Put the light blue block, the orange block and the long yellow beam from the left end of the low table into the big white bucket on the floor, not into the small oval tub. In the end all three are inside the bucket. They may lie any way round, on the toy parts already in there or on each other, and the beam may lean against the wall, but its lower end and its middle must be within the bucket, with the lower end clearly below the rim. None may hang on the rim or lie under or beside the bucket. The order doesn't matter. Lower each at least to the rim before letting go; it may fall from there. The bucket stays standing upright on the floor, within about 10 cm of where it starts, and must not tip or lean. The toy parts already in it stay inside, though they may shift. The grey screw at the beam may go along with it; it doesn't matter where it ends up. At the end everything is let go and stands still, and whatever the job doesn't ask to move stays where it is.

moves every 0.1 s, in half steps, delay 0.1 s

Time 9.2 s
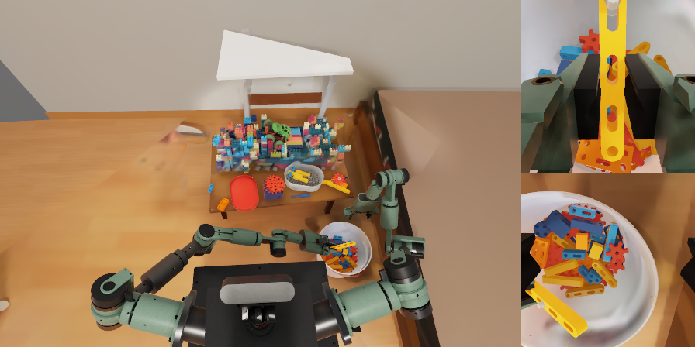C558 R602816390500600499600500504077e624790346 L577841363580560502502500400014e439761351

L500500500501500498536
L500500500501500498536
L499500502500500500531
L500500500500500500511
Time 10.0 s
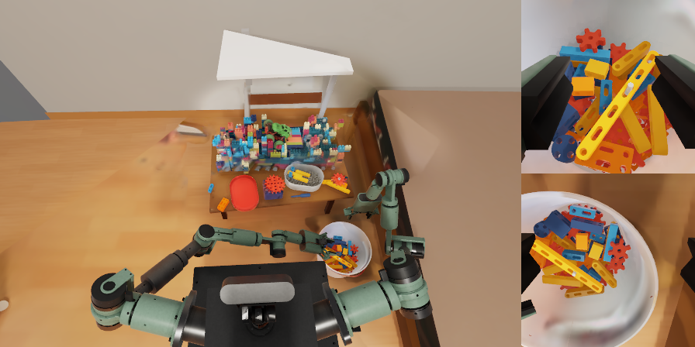C558 R602816390500600499600500504077e624790346 L577842363580560502501501400048e438761351

L496478502
L490458503
L483436505501502508500
L479416507500502516500e491432547
L473398515504500521500
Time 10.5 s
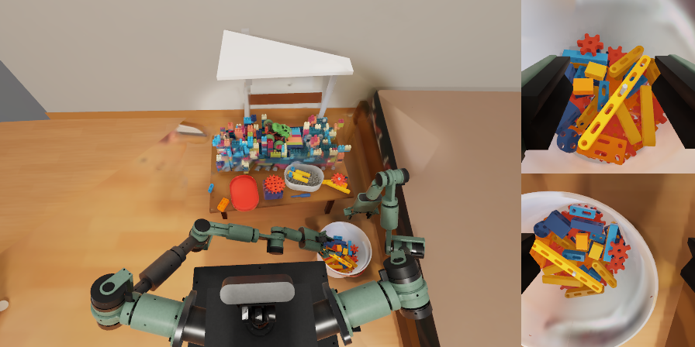C558 R602816390500600499600500504077e624790346 L574832363577563501501500400048e435756356

L465388516503500525500
L451390520501498528500
L441394520498494529500
L426406526497486526500
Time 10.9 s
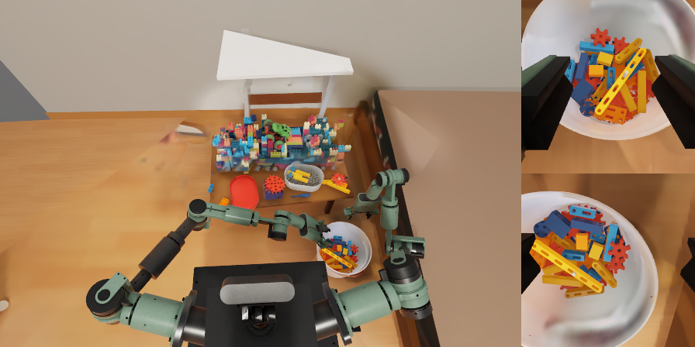C558 R602816390500600499600500504077e624790346 L565809366563577502503500400048e434734365

L414416529496478522500
L403432533496474515500
L393448536496472512500
L388466539497470510500
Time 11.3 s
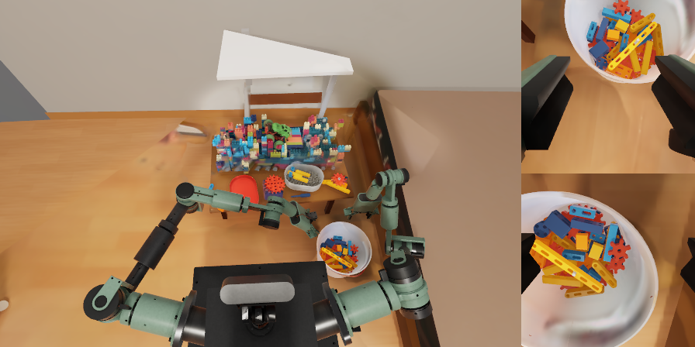C558 R602816390500600499600500504077e624790346 L546793372551586508521497402048e426716371

L384480538494466511500e423490526
L382492540494466511500e426504520
L383500536494466511500
L380500536493466512500
